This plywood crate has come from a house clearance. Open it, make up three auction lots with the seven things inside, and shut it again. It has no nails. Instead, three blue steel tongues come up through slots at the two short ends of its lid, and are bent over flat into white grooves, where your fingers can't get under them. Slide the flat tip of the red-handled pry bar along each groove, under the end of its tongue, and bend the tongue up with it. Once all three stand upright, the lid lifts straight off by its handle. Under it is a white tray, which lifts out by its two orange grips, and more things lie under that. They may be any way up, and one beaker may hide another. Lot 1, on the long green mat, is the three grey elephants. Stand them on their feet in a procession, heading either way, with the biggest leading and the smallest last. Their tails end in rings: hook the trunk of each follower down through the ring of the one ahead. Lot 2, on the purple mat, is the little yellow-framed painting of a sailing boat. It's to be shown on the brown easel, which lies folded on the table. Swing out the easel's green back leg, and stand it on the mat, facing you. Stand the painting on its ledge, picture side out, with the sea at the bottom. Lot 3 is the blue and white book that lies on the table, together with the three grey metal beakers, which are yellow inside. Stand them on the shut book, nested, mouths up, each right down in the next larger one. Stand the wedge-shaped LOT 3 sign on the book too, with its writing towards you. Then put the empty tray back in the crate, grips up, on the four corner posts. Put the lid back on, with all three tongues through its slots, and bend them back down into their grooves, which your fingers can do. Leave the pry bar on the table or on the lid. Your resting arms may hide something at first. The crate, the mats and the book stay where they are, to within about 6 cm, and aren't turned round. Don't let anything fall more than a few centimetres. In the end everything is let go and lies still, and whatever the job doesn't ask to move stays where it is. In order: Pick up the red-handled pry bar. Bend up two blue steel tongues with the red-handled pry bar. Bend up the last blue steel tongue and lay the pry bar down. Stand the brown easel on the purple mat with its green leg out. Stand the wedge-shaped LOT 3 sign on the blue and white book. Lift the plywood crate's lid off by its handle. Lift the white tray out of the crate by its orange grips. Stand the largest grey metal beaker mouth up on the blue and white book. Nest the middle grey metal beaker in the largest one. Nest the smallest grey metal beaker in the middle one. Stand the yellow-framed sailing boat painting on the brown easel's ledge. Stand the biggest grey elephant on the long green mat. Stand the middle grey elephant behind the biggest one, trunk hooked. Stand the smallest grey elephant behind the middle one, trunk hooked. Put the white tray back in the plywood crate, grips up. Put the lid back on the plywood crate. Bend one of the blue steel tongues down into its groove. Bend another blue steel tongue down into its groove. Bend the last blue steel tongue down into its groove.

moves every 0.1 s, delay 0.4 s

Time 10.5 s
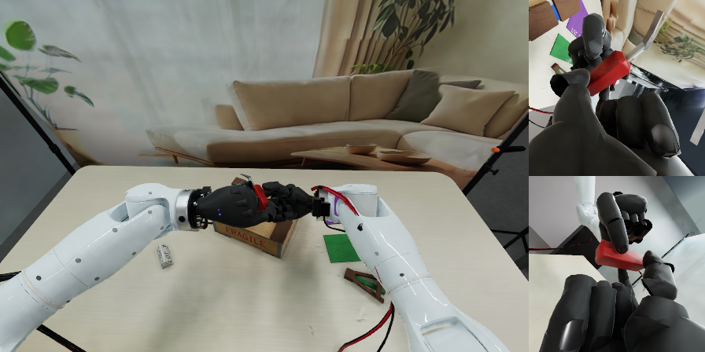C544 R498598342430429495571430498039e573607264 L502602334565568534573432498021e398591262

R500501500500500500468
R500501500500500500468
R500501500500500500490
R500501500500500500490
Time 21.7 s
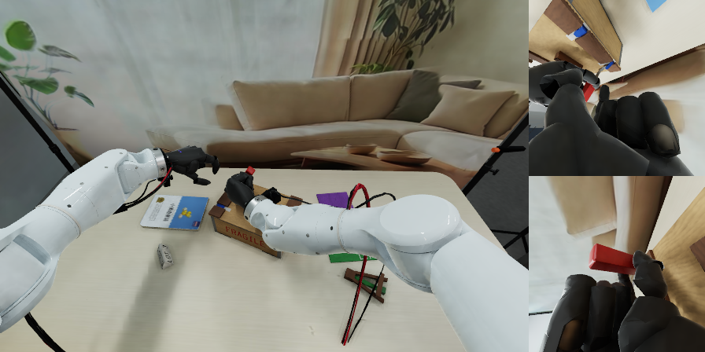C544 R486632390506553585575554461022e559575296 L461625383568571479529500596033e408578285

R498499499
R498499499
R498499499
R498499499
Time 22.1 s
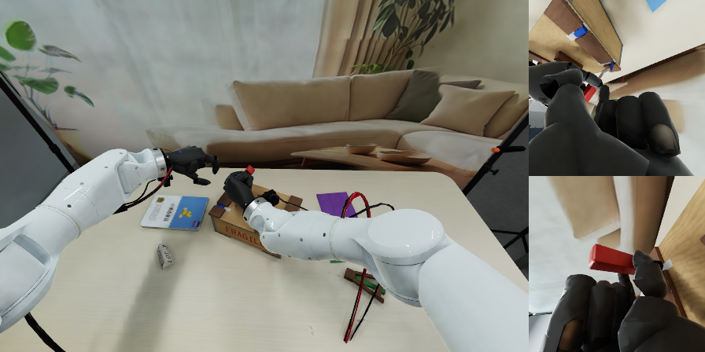C544 R485632391503551586571559462021e557578294 L461625383568571479529500596033e408578285

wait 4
R506495491498500496490
R513491482496500492490
R510491475496500491490
R501494469497500491490
R494497470497500493490
R497499475497500494490
R499499479498501494490e507494501
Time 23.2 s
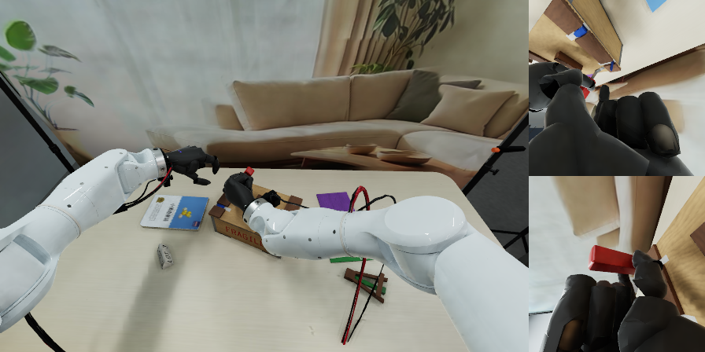C544 R487629384507554584575552460021e563572296 L461625383568571479529500596033e408578285

R500499481498501495490e506496500
R501499485498501497490
R502500490499501497490
R504505496
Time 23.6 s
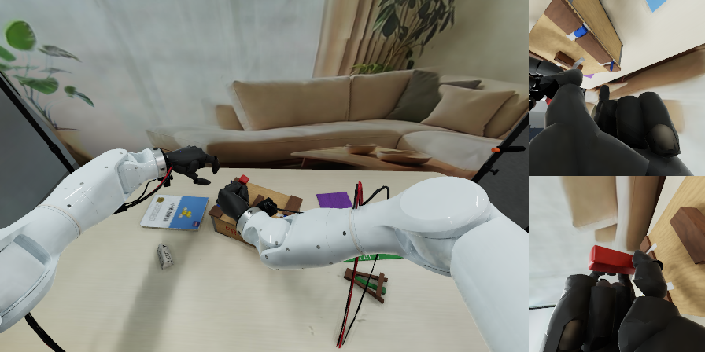C544 R483628372512556582581543459021e566566298 L461625383568571479529500596033e408578285

R504508500
R504510501
R504510500
R504509500500501498490
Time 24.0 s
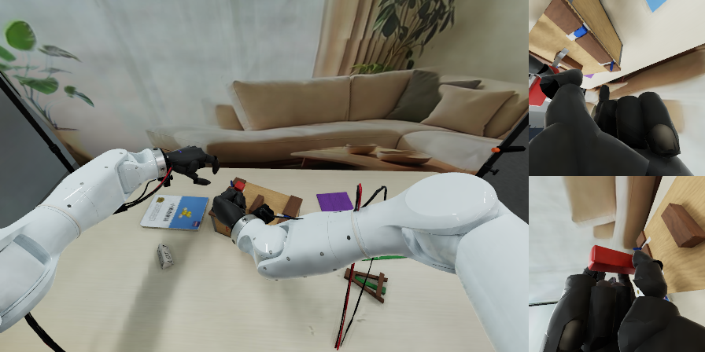C544 R482628366513558580582540458021e567565298 L461625383568571479529500596033e408578285

R504509501
R505507502
R505505502
R505503502
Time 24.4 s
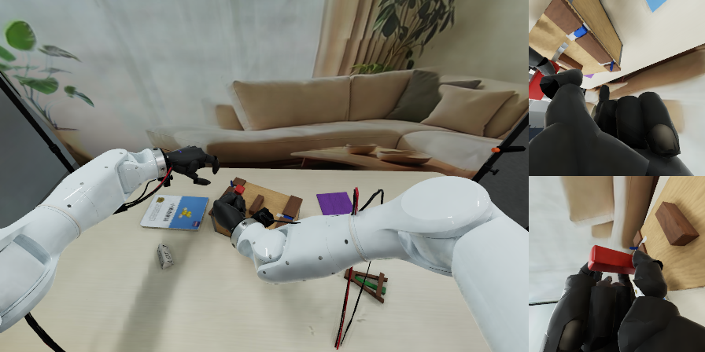C544 R481631366513558580582539458021e566567298 L461625383568571479529500596033e408578285

R504502502
R504502502
R504502502
R504502502
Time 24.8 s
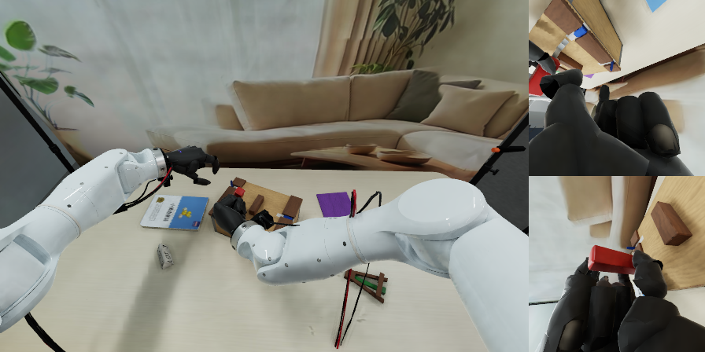C544 R482632366514558580582539458021e565567298 L461625383568571479529500596033e408578285

R504502502
R503501501
R502500501
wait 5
R498504500500505504490
R496508500500509508490
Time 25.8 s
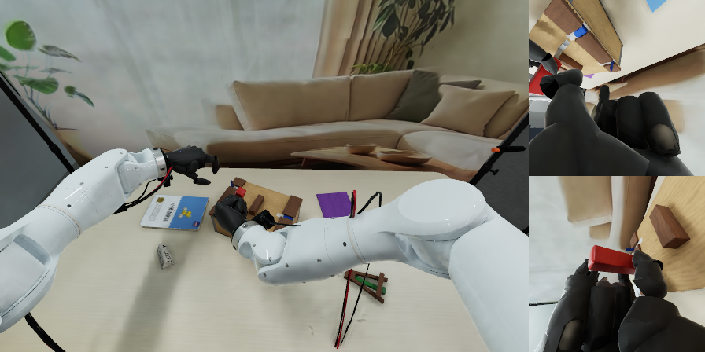C544 R482633366515558580582538457021e565569297 L461625383568571479529500596033e408578285

R489509499499505505490
R488506502
R489501505
R489501504
R490497501501499504490
R490492498503499507490
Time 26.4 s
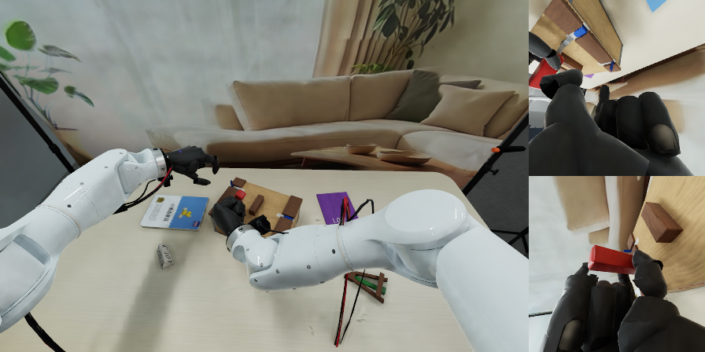C544 R481635367518559579576543451021e561572297 L461625383568571479529500596033e408578285

R489490499506498512490
R489489501508499516490
R489494502506499513490
R489499501503499508490e496520490
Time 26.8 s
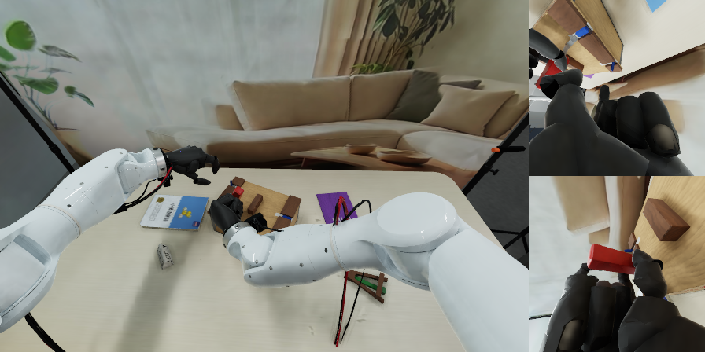C544 R479635369517559579574545450020e559574296 L461625383568571479529500596033e408578285

R494501501501500504490e500517491
R499502501
hold
hold
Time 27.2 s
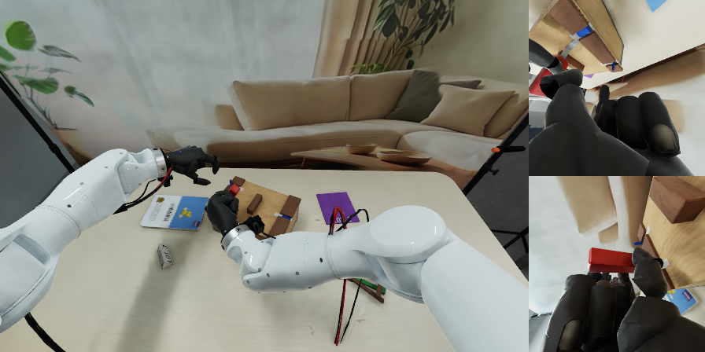C544 R475632369505552585565563457019e557579294 L461625383568571479529500596033e408578285

hold
hold
R503500499499499501490
R506499498498498502490
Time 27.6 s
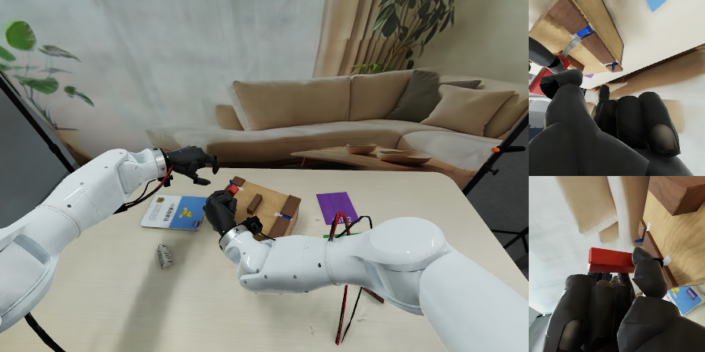C544 R474632369505553585563564456019e557582292 L461625383568571479529500596033e408578285

R505498499
R499496501502500505490e503512493
R494496502504500509490e496520488
R498502502501501506490
R496502502501500504490
R493499502501500504490
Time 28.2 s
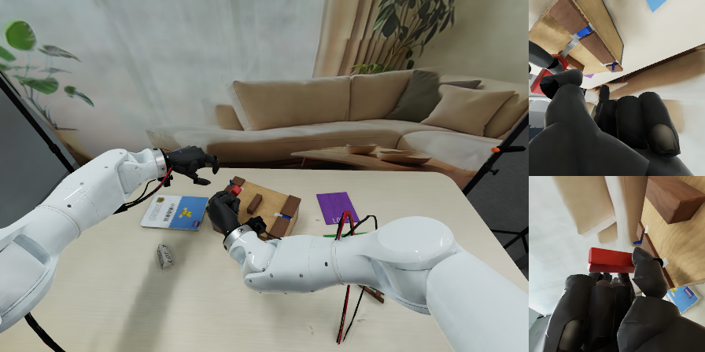C544 R475631369501553585562566458019e560583291 L461625383568571479529500596033e408578285

R495501500e497510493
R497499499e500508494
hold
hold
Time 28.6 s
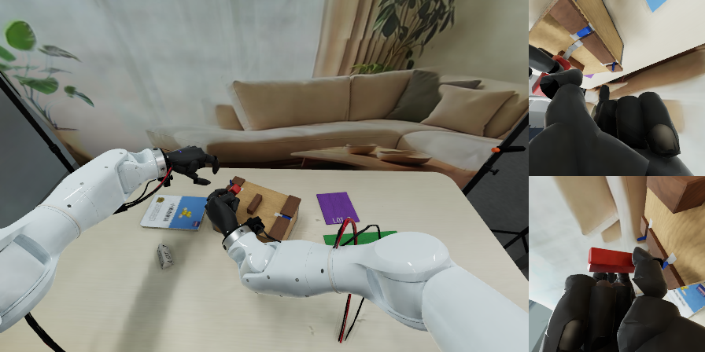C544 R474632370498551586556572459019e558588288 L461625383568571479529500596033e408578285

hold
hold
R507500496499498494490
R513500494498498490490
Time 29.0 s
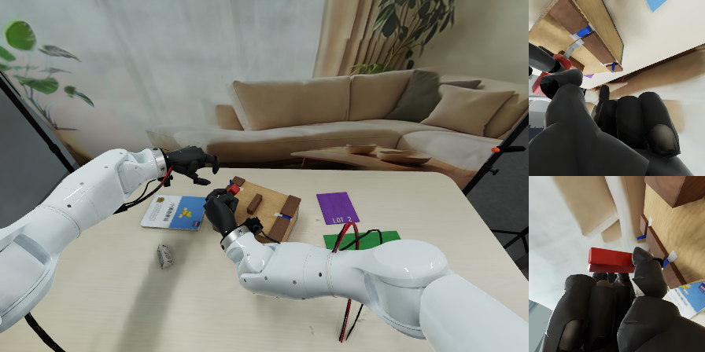C544 R474631370498551586556572459019e558589287 L461625383568571479529500596033e408578285

R516498496499499490490
R508498497500499494490
R505502498498499494490e510498500
R505504498496499492490e510497500
R506504498496500492490
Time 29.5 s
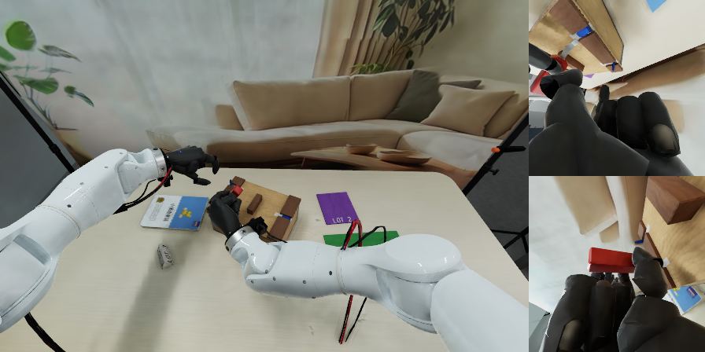C544 R478632368502553585564565458019e564587288 L461625383568571479529500596033e408578285

R504501499498500495490
R501502500
R500506501
R499508501
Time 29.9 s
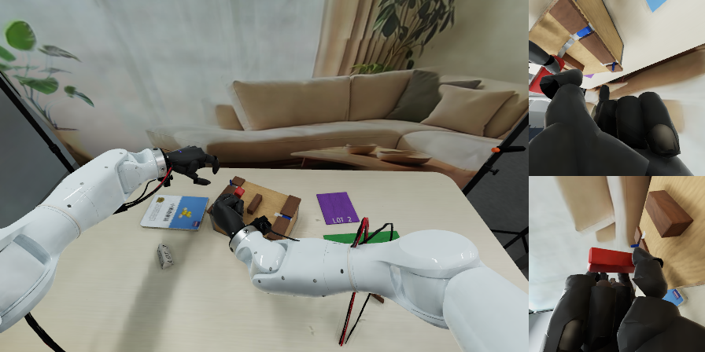C544 R480634367507556582571555457019e567585289 L461625383568571479529500596033e408578285

R497506500
R498502500
hold
hold
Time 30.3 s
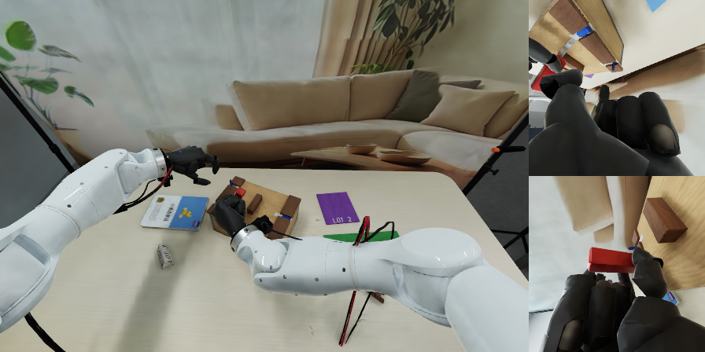C544 R480635367507556582572554457019e568585289 L461625383568571479529500596033e408578285

hold
R497501500498503500490
R495501500496506500490
R492500501497504501490
R491499503
R492500504
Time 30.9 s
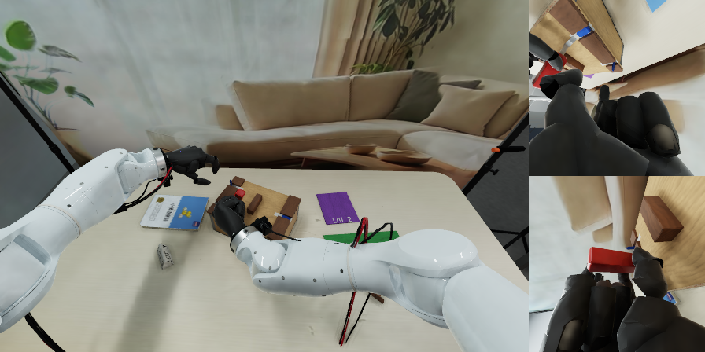C544 R480636368509557582571554455019e566585289 L461625383568571479529500596033e408578285

R491499504
R494494503502500504490
R497489502504500509490
R496490502506500512490
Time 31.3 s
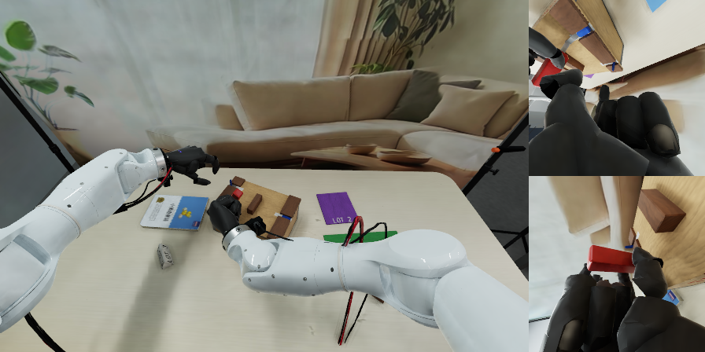C544 R477636369512559580569553451018e563586289 L461625383568571479529500596033e408578285

R495492503507500514490
R493496503505500510490
R493500503503500506490
R495500502502500503490e493511491
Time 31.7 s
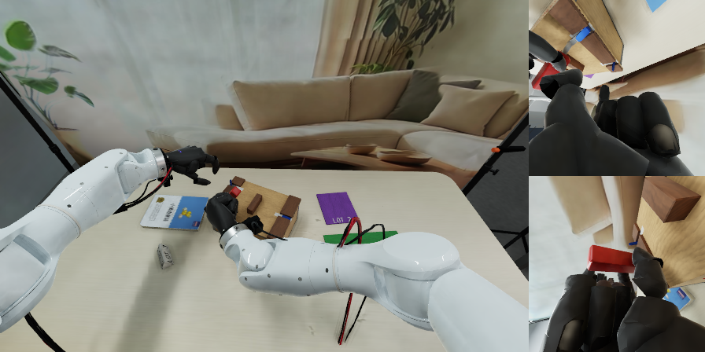C544 R475633369505556583563562453018e560588288 L461625383568571479529500596033e408578285

R497500500e497508493
R497499499
R497498499
R497498499
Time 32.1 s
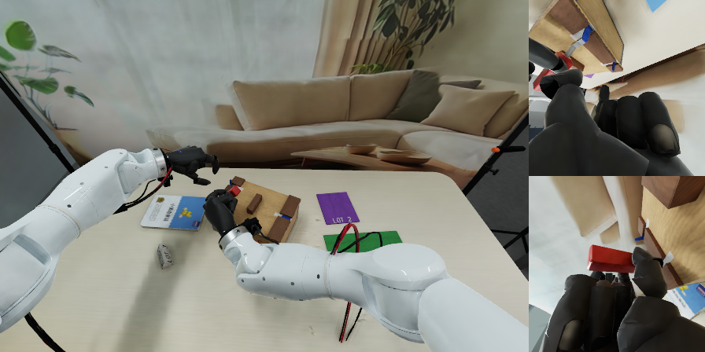C544 R473632371500552586556571457018e557591286 L461625383568571479529500596033e408578285

R497499499
R497499499
R498499499
R498499499
R498499499
R498499499
R498499499
R498499499
R498499499
R503492493499497495490
R508486486497493489490
R511481481499489493490
R510480477502486500490
R506482473503484502490
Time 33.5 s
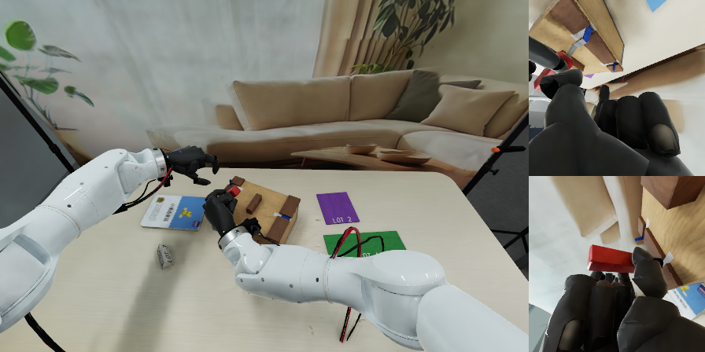C544 R472632369499552585559569458018e560591285 L461625383568571479529500596033e408578285

R507483474503485502490
R508483475503485502490
R507483475502485502490
R507483476502485502490e527492491
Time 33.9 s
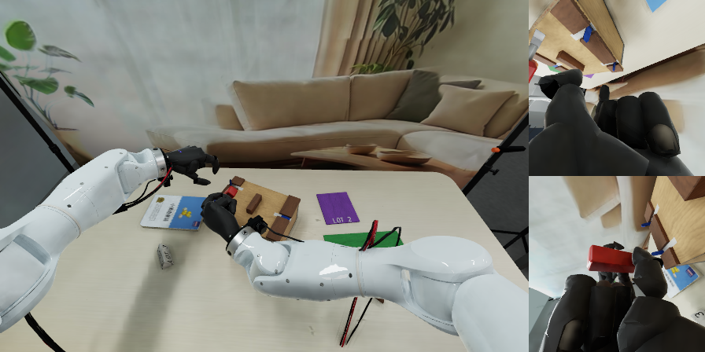C544 R473624360486552584568567471018e572586287 L461625383568571479529500596033e408578285

R506482476503485503490e525493490
R507483477503485503490
R507483477502485502490
R507482478502485502490
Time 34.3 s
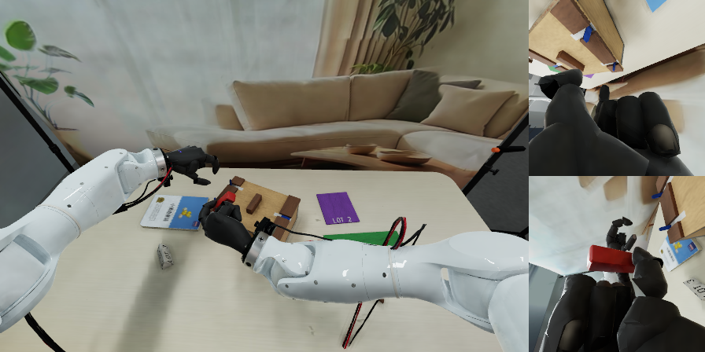C544 R472615345459546579570571495018e585581285 L461625383568571479529500596033e408578285

R505482478503485502490
R505483478503485502490
R505483478502485502490
R505483478503486502490e509496495
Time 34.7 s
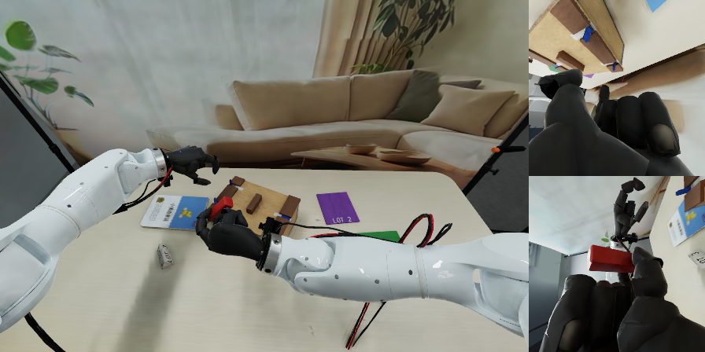C544 R472607333438541567566574515018e592577283 L461625383568571479529500596033e408578285

R504482478503486502490e507497496
R503482478502485503490
R503482478502485503490
R503490492502493501490
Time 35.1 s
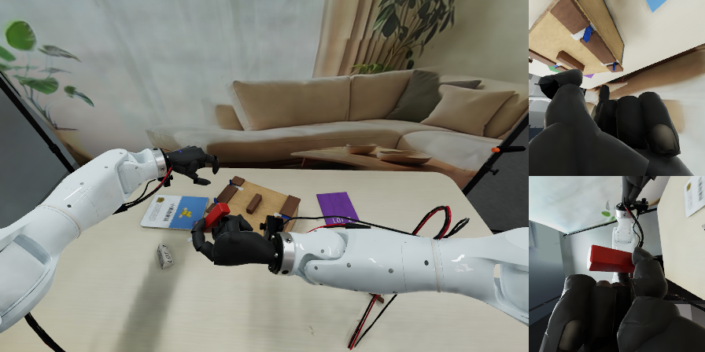C544 R472599320422535551556575535018e595574282 L461625383568571479529500596033e408578285

R503497504
R503501506
R502501506
R502501506
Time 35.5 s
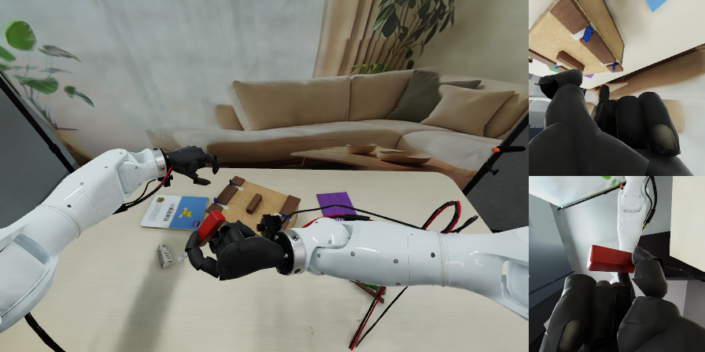C544 R472593310412531535545576547018e596573282 L461625383568571479529500596033e408578285

R503501506
R502501505
R502501504
R501500502
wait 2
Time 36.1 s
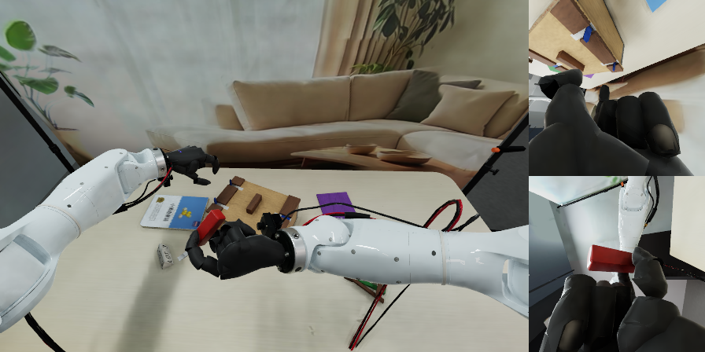C544 R473593311412531535546575548018e597572282 L461625383568571479529500596033e408578285

hold
L503497500e500499501
L511491500501503500500e501496503
L524481499502507499500e504491508
L537471497502509499500e505486511
L546465493502512500500e506481513
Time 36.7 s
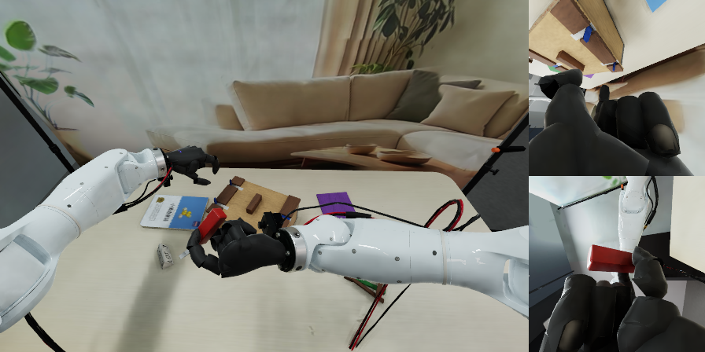C544 R473593312412531536546575547018e597572282 L461625383568571480529500596033e409577285

L553460488503515501500e508476516
L556458482503517502500e509472516
L557458475502518503500e510467516
L555461467500518505500e510462515
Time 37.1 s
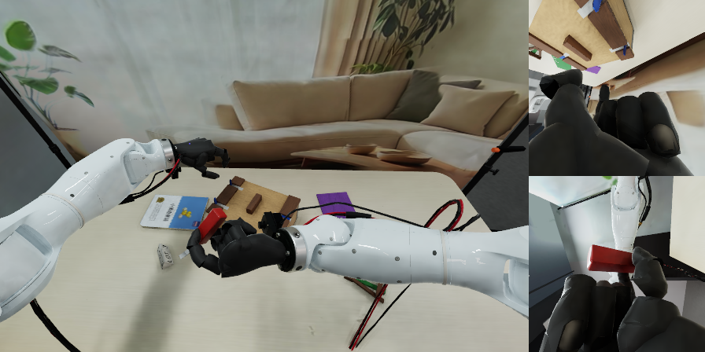C544 R473593312412531536546575547018e597572282 L471616382567570475538498593033e410573288

L550466460499519507500e511458513
L542473456499518510500e512455511
L532480453498517512500e512452507
L521487452496515514500e512450504
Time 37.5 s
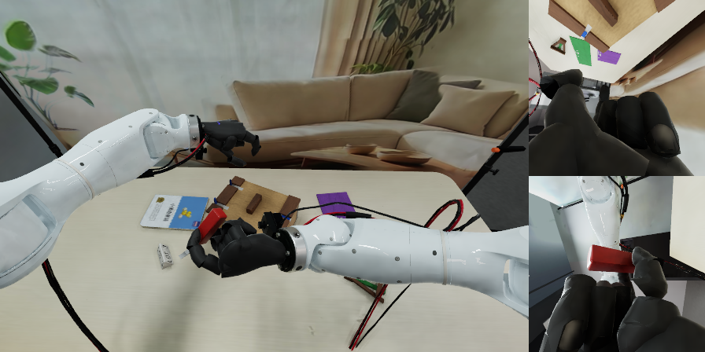C544 R473593312412531536546575547018e597572282 L497597372556572460560497580033e414559295

L509494454495513516500e512449500
L497497458495510517500e512448495
L486500462494506518500e511449490
L476501467494503519500e510450486
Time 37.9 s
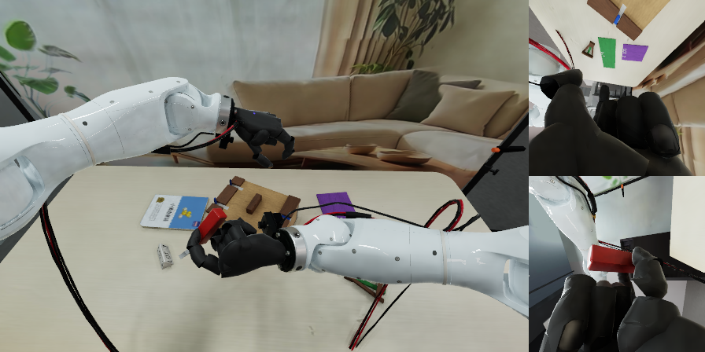C544 R473593312412531536546575547018e597572282 L511587353535576445577510563033e418540297

L469501473494500518500e510453483
L464499478494497517500e509456480
L461496482494494516500e508459478
L461494485495492514500e508463476
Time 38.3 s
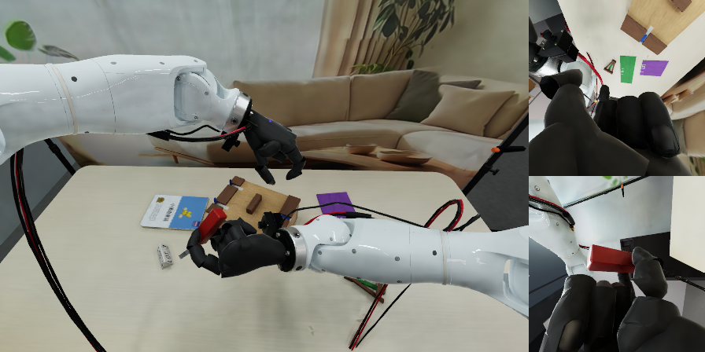C544 R473593312412531536546575547018e597572282 L508585337511576435577534553033e423520294

L463492488496491512500e507468476
L466491490496491510500e506473478
L470491492497491508500e505478480
L475492494498492506500e504483483
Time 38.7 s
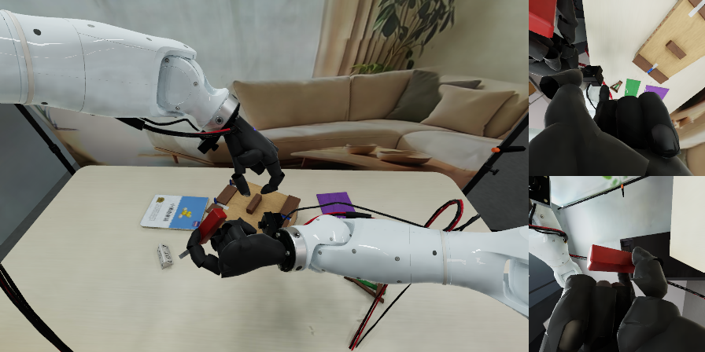C544 R473593312412531536546575547018e597572282 L496584329502571430566552554033e426505287

L482494496499494504500e503488487
L490497497499497502500e502493493
L496499498e501497497
hold
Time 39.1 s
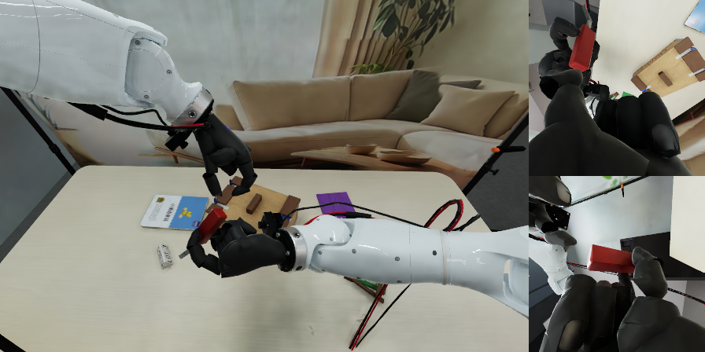C544 R473593312412531536546575547018e597572282 L482579326503567426550563560033e428494279

hold
hold
hold
L498507492500500501500
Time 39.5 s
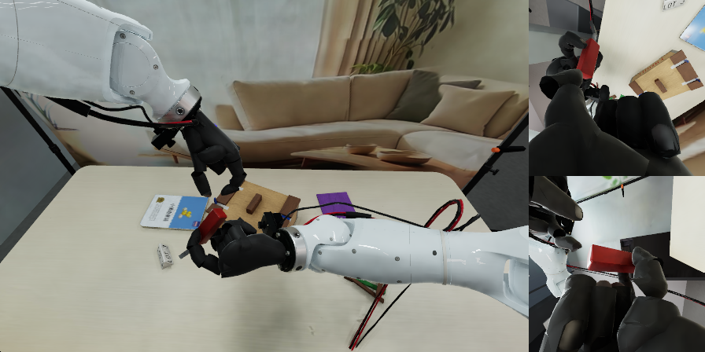C544 R473593312412531536546575547018e597572282 L479579325504567426547564560033e428492276

L497512486
L497513484500500501500
L499507491e487503499
L500505493e486505500
L501506493
L501507492
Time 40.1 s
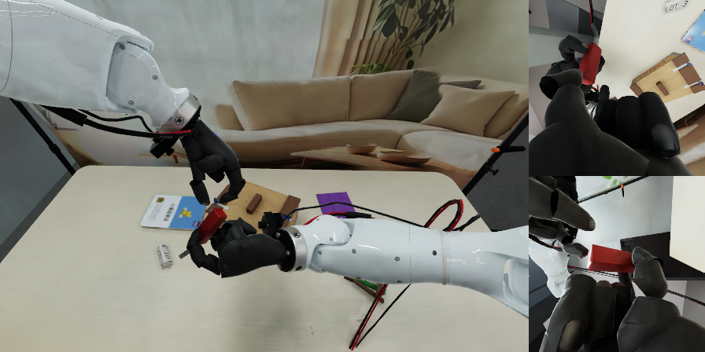C544 R473593312412531536546575547018e597572282 L478582321503567426546564561033e427491275

L501504494
L500504495
L500504496e492503500
L500505495e492504501
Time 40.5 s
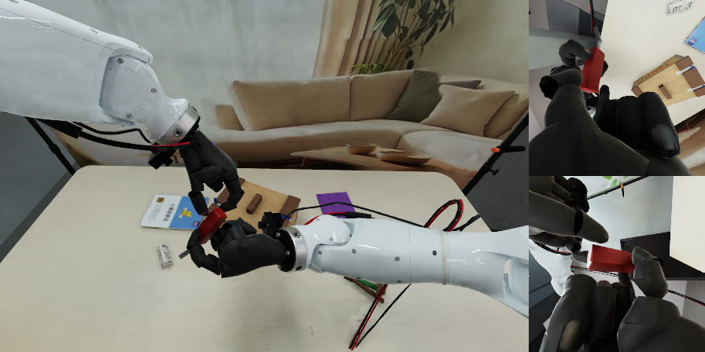C544 R473593312412531536546575547018e597572282 L478585318503567426546565561033e424492274

L501505494
L501503496
hold
hold
